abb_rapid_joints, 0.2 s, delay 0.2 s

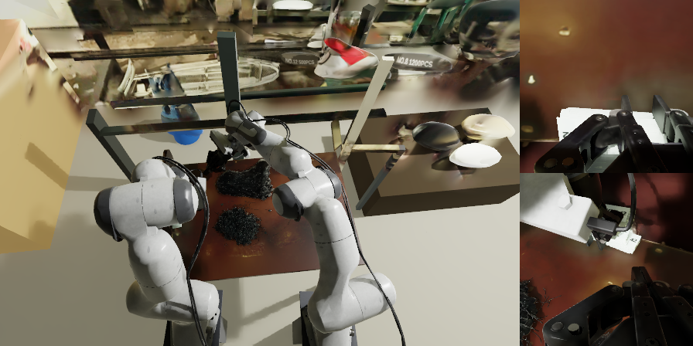R joints 20 59 10 -65 49 101 65, 548 250 121, -51 68 -53, 83 54 -12, 2. L joints -4 15 16 -153 13 168 -97, 401 348 13, -1 11 -99, -100 -9 0, 28. Camera -111 11 1247, 51 0 -86, 1 -100 1
T_ROB_R: MoveAbsJ [20.1,58.7,9.5,-65.1,48.8,101.2,65.1], vmax, fine, tool0;
T_ROB_R: g_MoveTo 2.0;
T_ROB_L: MoveAbsJ [-4.1,14.9,16.0,-152.6,12.6,168.1,-97.5], vmax, fine, tool0;
T_ROB_L: g_MoveTo 27.6;

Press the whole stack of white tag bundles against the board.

T_ROB_R: MoveAbsJ [21.2,59.6,10.0,-66.1,51.7,105.5,69.5], vmax, fine, tool0;
T_ROB_R: g_MoveTo 1.6;
T_ROB_L: MoveAbsJ [-0.8,13.0,15.1,-153.7,11.6,167.6,-94.0], vmax, fine, tool0;
T_ROB_L: g_MoveTo 28.2;
